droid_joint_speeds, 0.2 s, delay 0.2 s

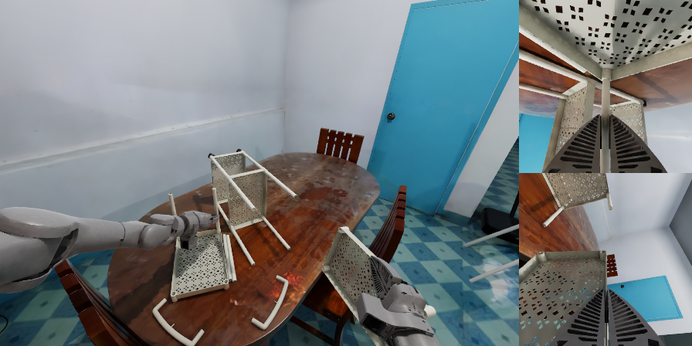R joints -92 -61 -21 -145 -23 -58 -38, 455 -309 248, 98 -16 -12, 8 -22 97, 2. L joints -20 41 116 -59 82 11 1, 806 214 117, 81 -31 -49, 34 94 -3, 13. Base. Camera 45 24 729, 89 -1 -45, 0 -100 1

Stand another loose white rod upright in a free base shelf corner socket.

[0.00, 0.00, 0.00, 0.00, 0.00, 0.00, 0.00, 1.00, -0.04, 0.04, 0.00, -0.10, 0.01, -0.04, -0.04, 0.67, 0.000, 0.000, 0.00]
